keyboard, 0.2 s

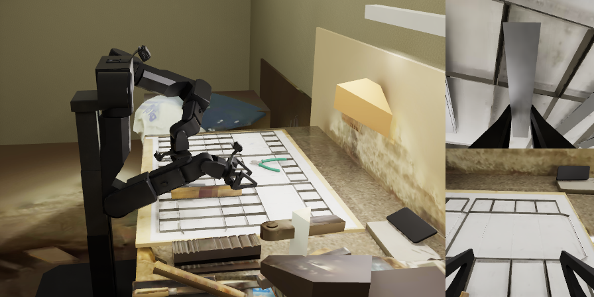R 97 673 1546, 92 37 10, 12 -2 -99, 100. L -162 765 1815, 6 100 3, -36 -1 93, 21. Camera 781, 0 34 94, 100 0 0

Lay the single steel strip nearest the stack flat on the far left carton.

R> x1 L> d16 r17 w14 e1 x21
